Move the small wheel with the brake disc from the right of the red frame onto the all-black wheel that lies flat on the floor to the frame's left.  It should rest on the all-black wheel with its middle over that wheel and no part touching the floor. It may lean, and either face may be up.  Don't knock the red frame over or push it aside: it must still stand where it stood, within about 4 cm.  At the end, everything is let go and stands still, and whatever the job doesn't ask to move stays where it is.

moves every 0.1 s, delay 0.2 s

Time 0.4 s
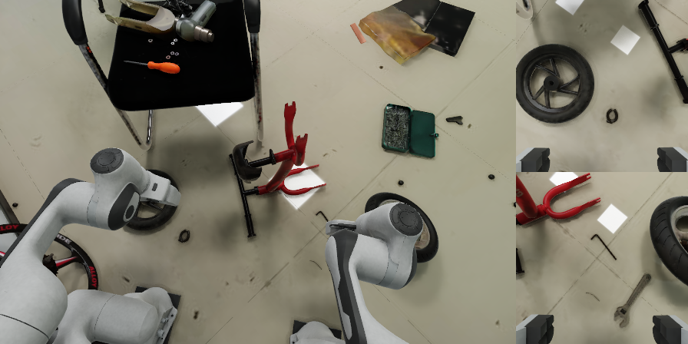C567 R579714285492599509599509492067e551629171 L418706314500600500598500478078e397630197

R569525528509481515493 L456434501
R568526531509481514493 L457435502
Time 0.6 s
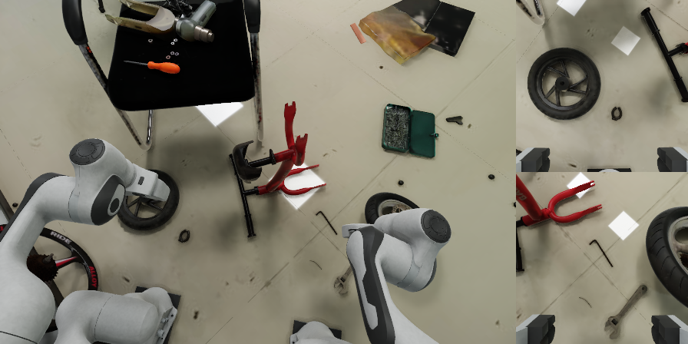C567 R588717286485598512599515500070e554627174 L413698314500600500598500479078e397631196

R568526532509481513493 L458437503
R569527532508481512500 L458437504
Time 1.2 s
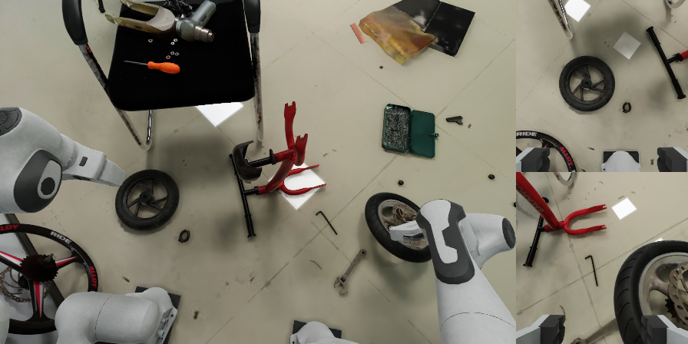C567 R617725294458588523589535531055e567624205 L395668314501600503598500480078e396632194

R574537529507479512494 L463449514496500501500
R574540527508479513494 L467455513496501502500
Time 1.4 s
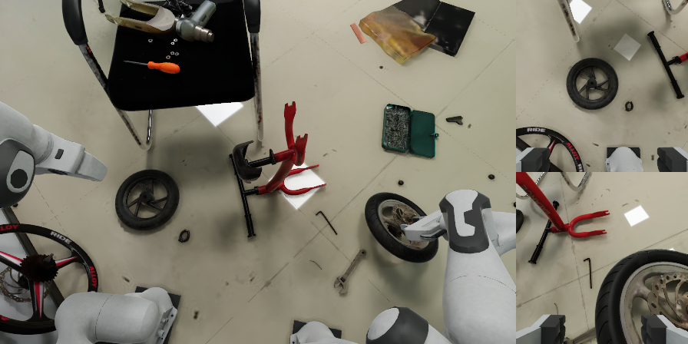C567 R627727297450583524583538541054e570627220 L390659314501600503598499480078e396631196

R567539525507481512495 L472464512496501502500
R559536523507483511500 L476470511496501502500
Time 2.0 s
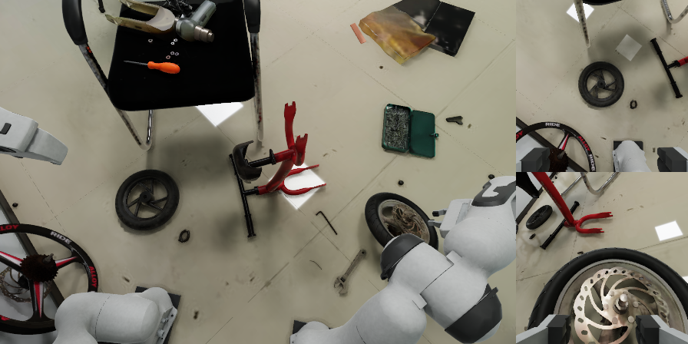C567 R656742305432571518563544564047e593654251 L379641317501600503598499481078e396627206

R504501507502497502500 L495501502497501501500
R500499505502498502500 L495501502497501501500
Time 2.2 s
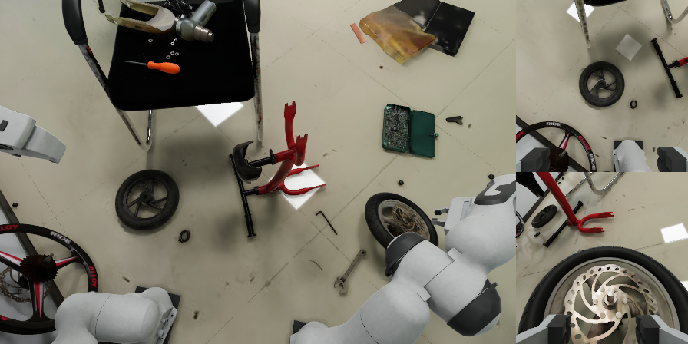C567 R658743306431570516560545566047e596657252 L379641318501600502598499481078e396627206

R499499504502498502500 L495500502
R500501502 L496500503
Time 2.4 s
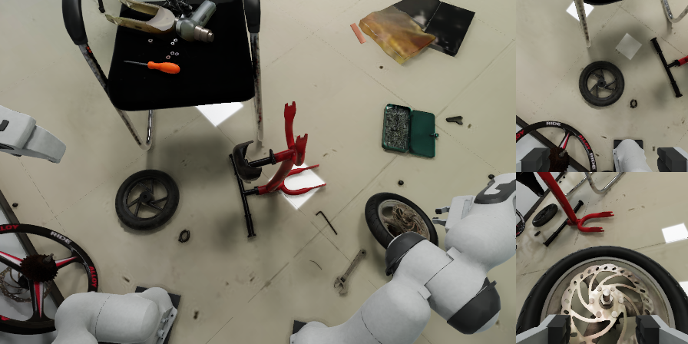C567 R658743307430570516560545567047e597658253 L379641317501600501598499481078e396627207

R501503501 L497500502
R502504500
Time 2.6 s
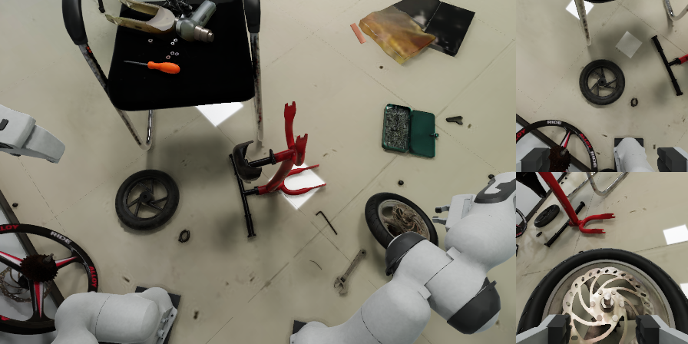C567 R658742307430569516559544568047e597659253 L378641318501600500598499480078e396626208

R501503500
hold
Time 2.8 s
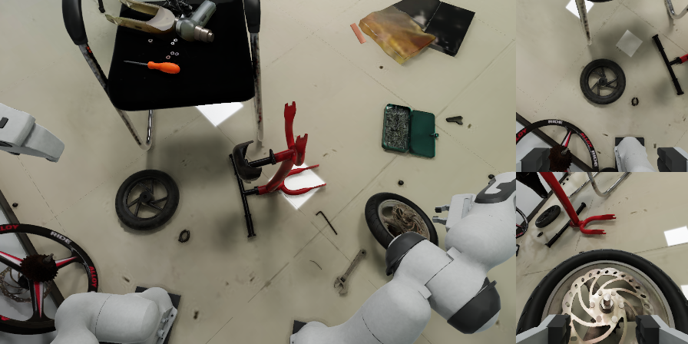C567 R658743307429569516558544568047e597659253 L378641319500600499598500480078e396626209

hold
R499498501
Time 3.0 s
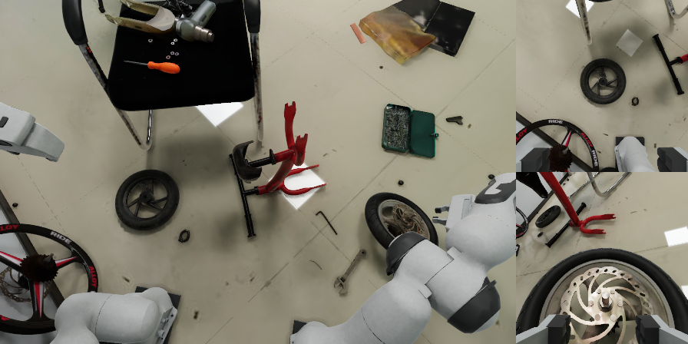C567 R658744307429568516558545568047e598660253 L378641319500600499598500480078e396626209

R499498500
hold
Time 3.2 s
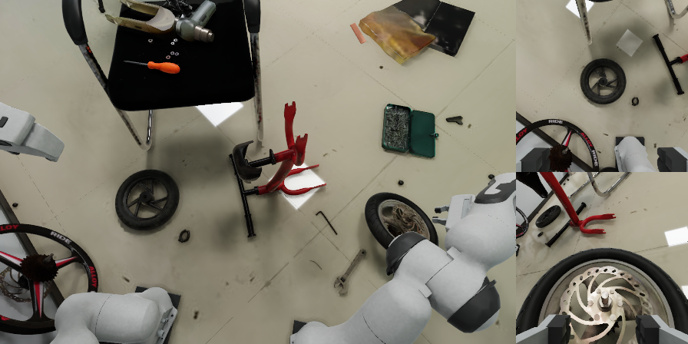C567 R658743307429569516558544568047e598660253 L378641319500600499598500480078e396626209

hold
hold
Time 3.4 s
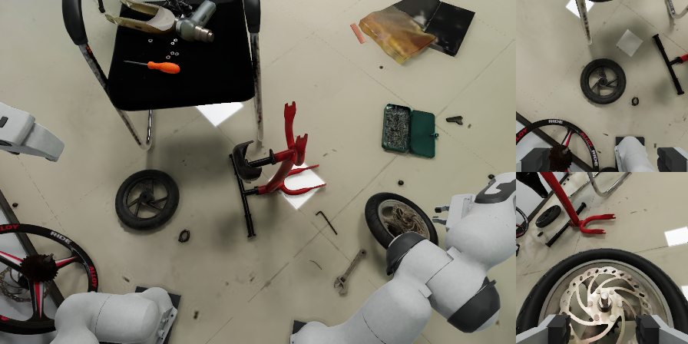C567 R658743307429569516558544568047e598660253 L378641319500600499598500480078e396626209

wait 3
R489510502500500500491
R479521504501500499491
R475526505
R471530506501499498500
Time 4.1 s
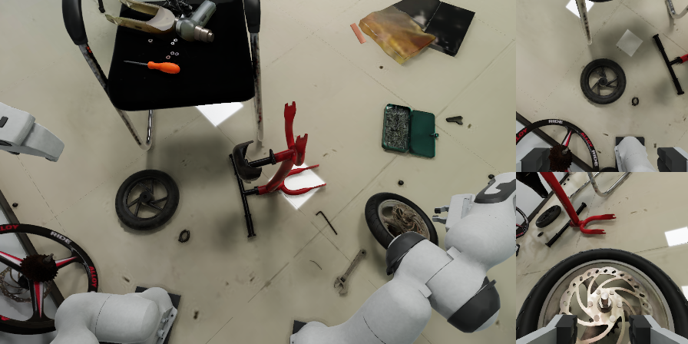C567 R657744308428568515558545568033e597660253 L378641319500600499598500480078e396626209

R470529506502499498496
R474524504502500498494
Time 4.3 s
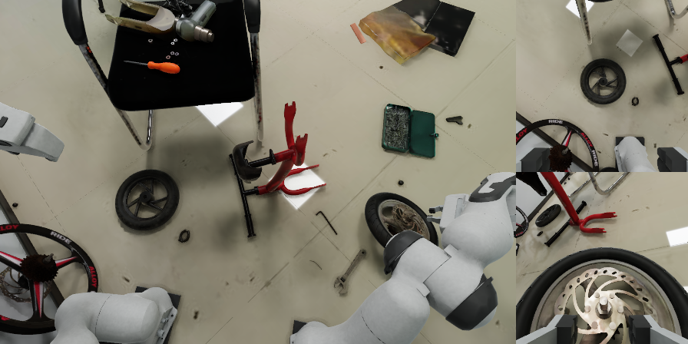C567 R653749309428568515557545569036e596660255 L378641318500600499598500480078e396626209

R479519503502500498495
R484513501
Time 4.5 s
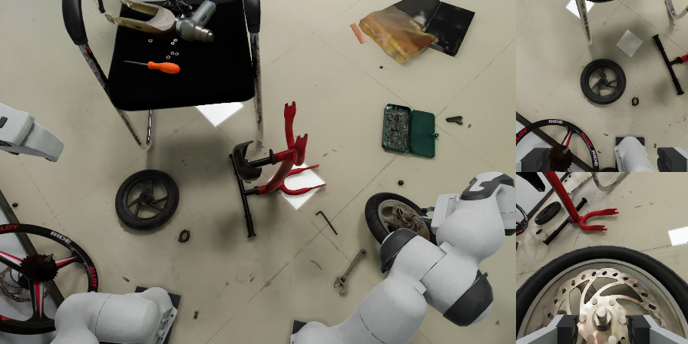C567 R649753310428568514556545570027e594660256 L378641318500600500598500480078e396626209

R488509500502501498500
R492504499502502498495
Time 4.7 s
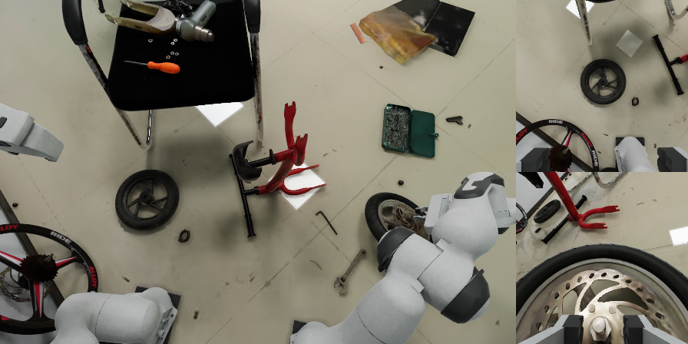C567 R647756311428568513556545570028e593660257 L378641318500600500598500480078e396626209

R495502499502502498495
R496500499503501498500
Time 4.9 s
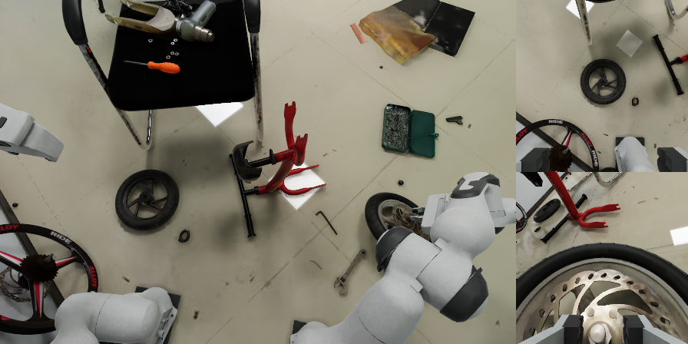C567 R646757311428568513556545570028e593660257 L378641318500600500598500480078e396626209

R497499499503501498505
R497499499502501498500
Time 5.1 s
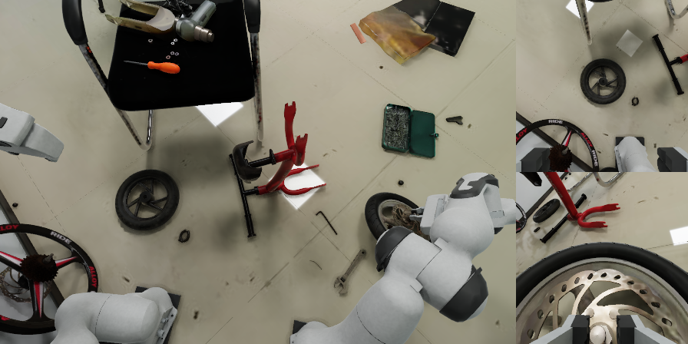C567 R646757311428568513556545570022e593660257 L378641318500600499598500480078e396626209

R497500499502501498500
R496500499
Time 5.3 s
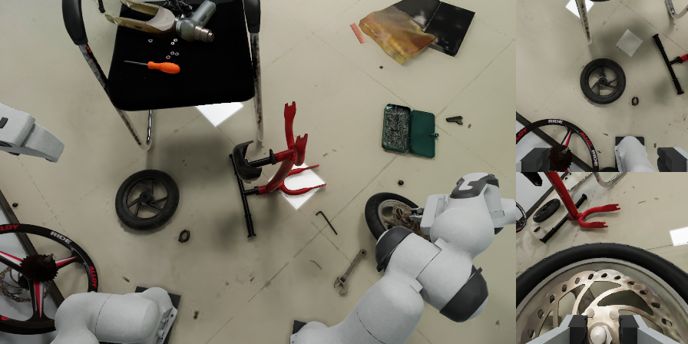C567 R646757311428569514556544570022e593660257 L378641318500600499598500480078e396626209

R497500499501501499496
R498499499
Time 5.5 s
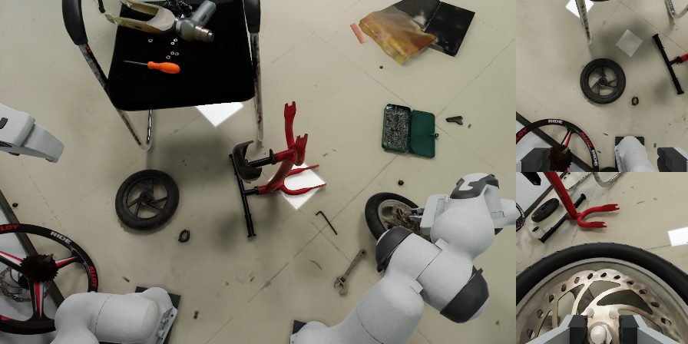C567 R646757311429569515557543570022e592659256 L378641318500600499598500480078e396626208

R499500500
hold
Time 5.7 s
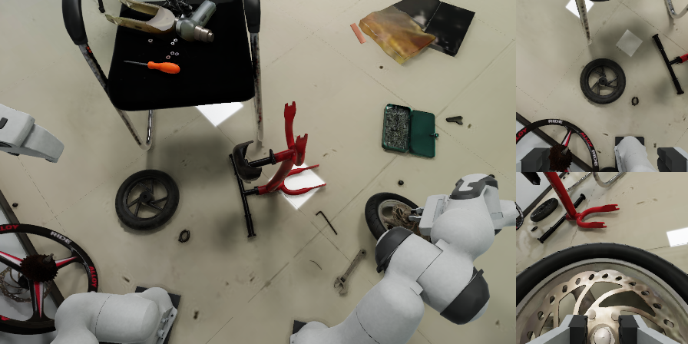C567 R645757311430569515557543570014e592658256 L378641318500600499598500480078e396626208

hold
hold
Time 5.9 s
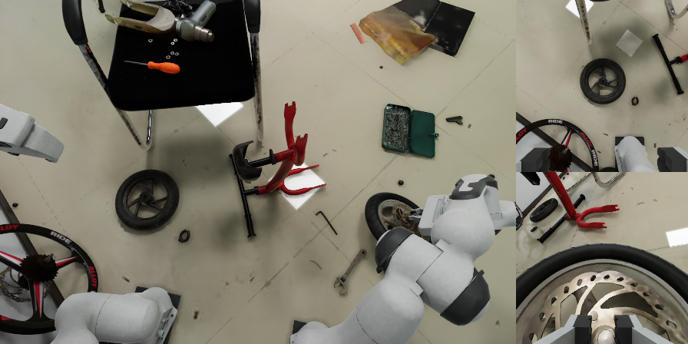C567 R645757311430569516557543570016e592657256 L378641318500600499598500480078e396626208

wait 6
R501501501500500500494
R501501501500500500494
hold
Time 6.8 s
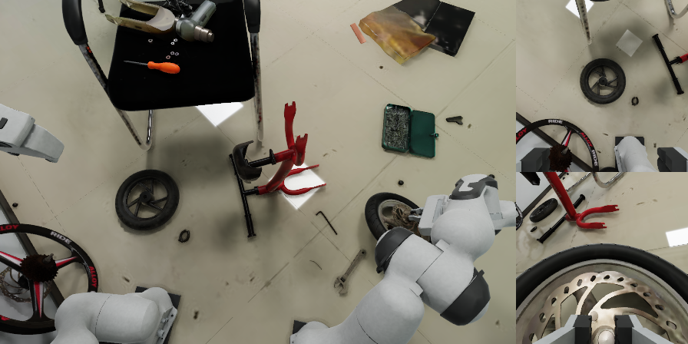C567 R645757311430569516558543570015e592657256 L378641318500600500598500480078e396626208

hold
hold
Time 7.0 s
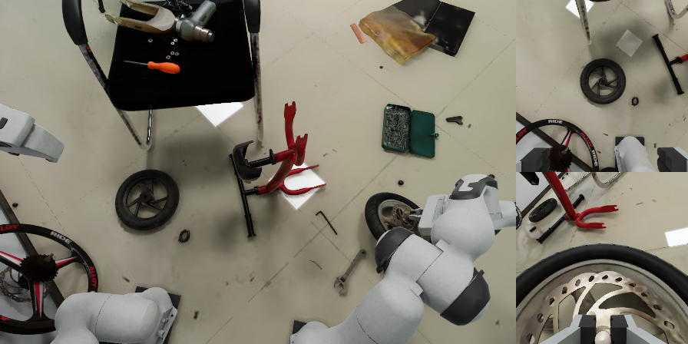C567 R645757311430570516558542570010e592657256 L378641318500600500598500480078e396626208

hold
R500500499499499501490
R500500499499499501490
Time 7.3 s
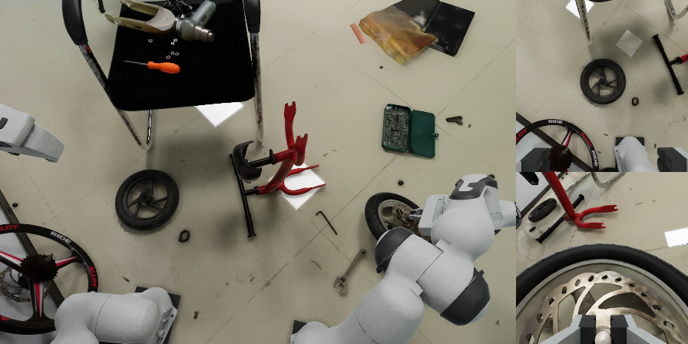C567 R645757311430570516558542570010e592657256 L378641318500600500598500480078e396626208

R500500499499499501490
hold
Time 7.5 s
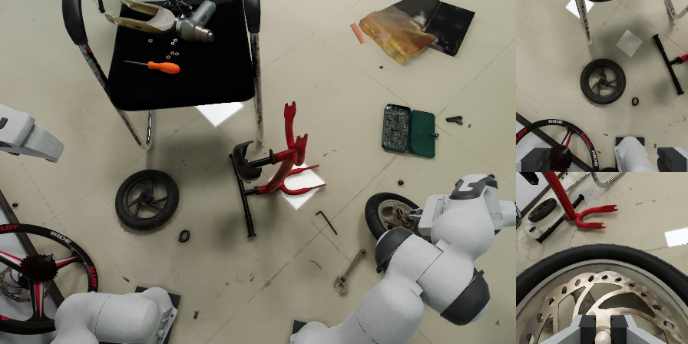C567 R645757311430570516558542570010e592657256 L378641318500600500598500480078e396626208

hold
R500491499
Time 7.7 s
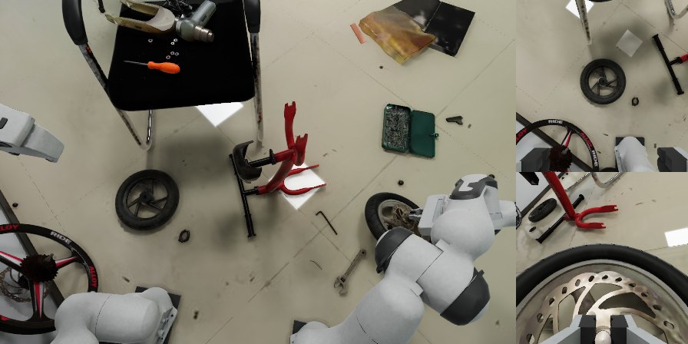C567 R645757311430569516558542570010e592658256 L378641318500600500598500480078e396626208

R500482498
R496466495
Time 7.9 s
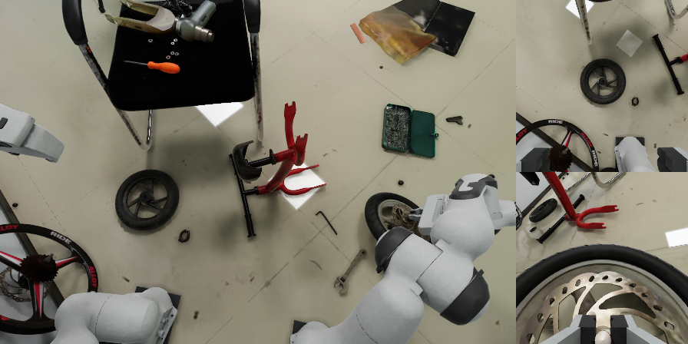C567 R645757311430569516558542570010e592658256 L378641318500600500598500480078e396626208

R491449493
R481432487
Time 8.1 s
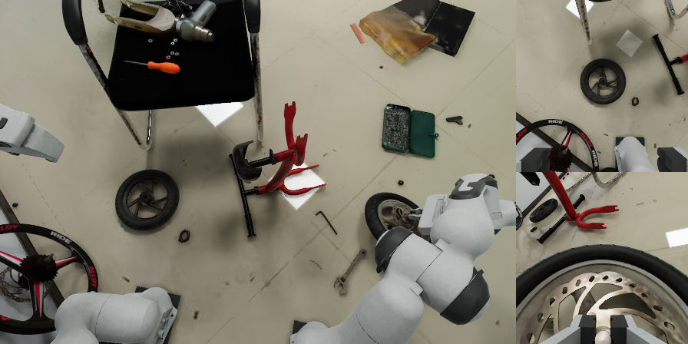C567 R645757311430569516557542570010e592658256 L378641318500600500598500480078e396626208

R482433489
R473423485
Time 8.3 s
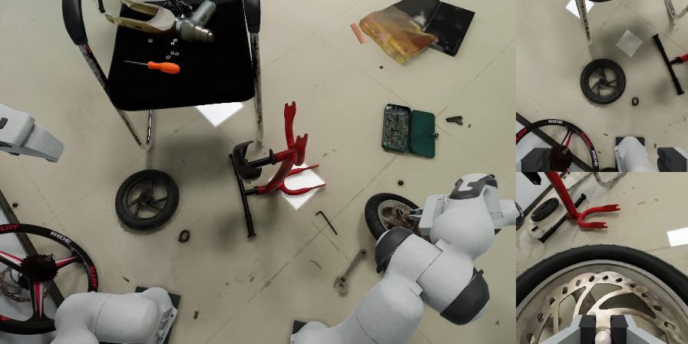C567 R644756310429569514556543571010e591657256 L378641318500600500598500480078e396626208

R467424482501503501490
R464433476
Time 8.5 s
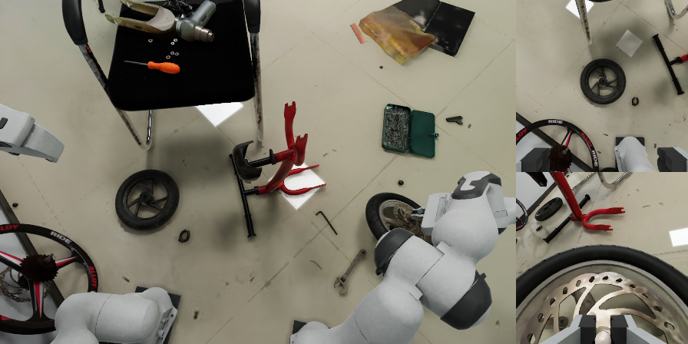C567 R643746310429569514555543572000e588652252 L378641318500600500598500480078e396626208

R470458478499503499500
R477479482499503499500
